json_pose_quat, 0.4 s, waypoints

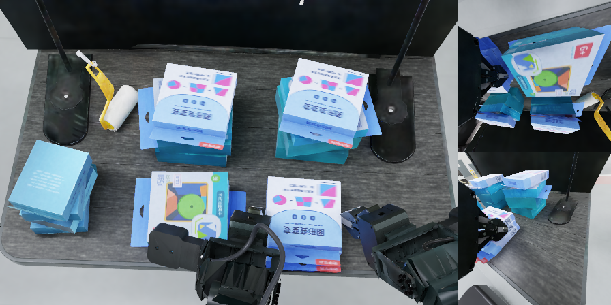R 449 -155 67, 56 31 -76, -71 -28 -64, 0. L 451 -11 66, 67 -18 -72, 71 -10 69, 0. Camera 163 29 907, 42 1 -91, 2 -100 0
{"right": {"position": [0.449, -0.155, 0.067], "rotation": [0.305, -0.785, 0.516, -0.159], "gripper": 0.000}, "left": {"position": [0.451, -0.011, 0.066], "rotation": [0.307, 0.710, 0.595, 0.218], "gripper": 0.000}}

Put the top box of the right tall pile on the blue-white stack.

{"right": {"position": [0.449, -0.170, 0.082], "rotation": [0.305, -0.785, 0.515, -0.159]}, "left": {"position": [0.450, 0.004, 0.081], "rotation": [0.307, 0.712, 0.594, 0.216]}}
